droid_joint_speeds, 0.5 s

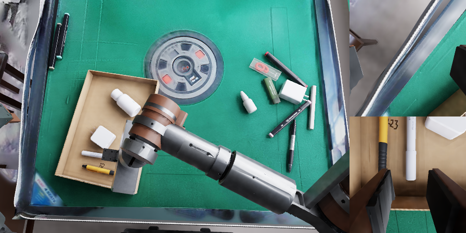R joints -27 106 33 -48 49 80 -18, 389 132 79, 3 28 -96, 99 -13 -1, 27. L joints -115 -107 73 -118 24 120 -26, 460 451 92, 26 1 -96, 63 -76 17, 72. Camera 337 -16 758, 24 4 -97, 3 -100 -3

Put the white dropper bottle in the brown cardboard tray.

[0.02, -0.19, -0.07, -0.08, 0.12, -0.07, -0.04, 0.64, 0.00, 0.00, 0.00, 0.00, 0.00, 0.00, 0.00, 0.00]
